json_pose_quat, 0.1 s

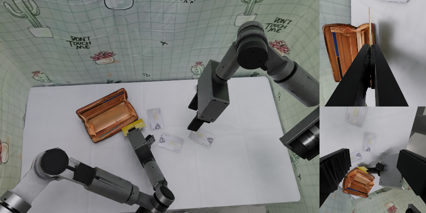R 419 -101 202, -24 29 -93, -94 16 29, 70. L 423 99 49, 75 34 -57, -50 -26 -82, 1. Camera 190 14 832, 39 -2 -92, -5 -100 0
{"right": {"position": [0.419, -0.101, 0.202], "rotation": [0.001, 0.620, -0.761, -0.189], "gripper": 0.070}, "left": {"position": [0.423, 0.099, 0.049], "rotation": [0.388, -0.749, 0.471, -0.259], "gripper": 0.001}}

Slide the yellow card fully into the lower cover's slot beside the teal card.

{"left": {"position": [0.426, 0.100, 0.044], "rotation": [0.387, -0.747, 0.473, -0.261], "gripper": 0.000}}
